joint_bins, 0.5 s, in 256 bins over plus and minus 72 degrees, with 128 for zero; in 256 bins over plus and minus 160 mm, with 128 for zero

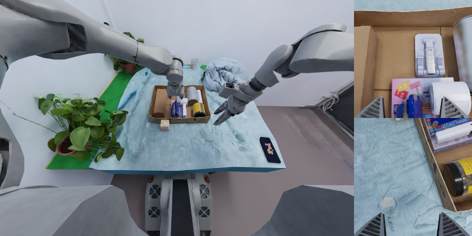R joints 63 -82 -120 -138 48 -59 42, 391 -201 185, 7 29 -95, 97 -26 -1, 70. L joints -52 24 123 -98 -153 4 54, 612 29 135, 46 -1 -89, -2 -100 0, 74. Base. Head 0 54. Camera 51 26 647, 59 -1 -81, 0 -100 1

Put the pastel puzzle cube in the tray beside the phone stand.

128 128 128 128 128 128 128 149 113 152 145 74 129 105 134 158 128 128 128 128 128
